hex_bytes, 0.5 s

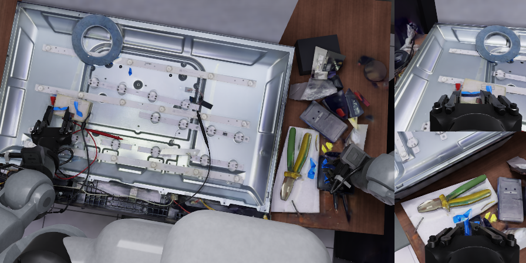R 321 1263 125, -19 97 14, 57 -1 82, 12. L -344 1242 268, 0 62 78, 100 0 0, 38. Camera 1361, 0 99 17, 100 0 0

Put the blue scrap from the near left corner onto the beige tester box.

59084889F81E792802ECB8008008008008008009FB
